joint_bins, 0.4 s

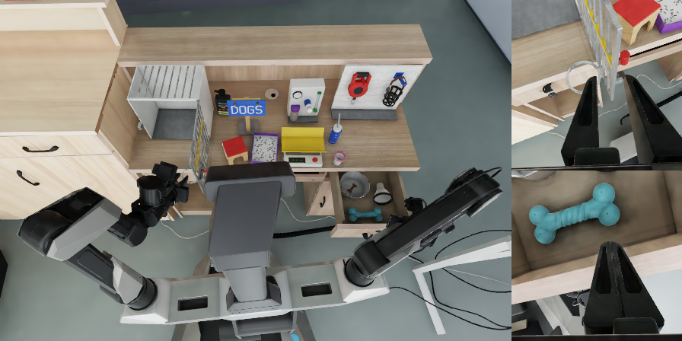R joints -67 146 -14 -65 37 -37, 157 -528 -4, 56 -5 -82, -34 -92 -18, 0. L joints -34 93 -8 -61 14 3, 287 181 232, 82 -30 -49, -38 -92 -7, 21. Camera -109 -16 997, 46 -3 -89, -10 -100 -2

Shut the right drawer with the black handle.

75 129 90 218 167 9 0 128 128 128 128 128 128 53
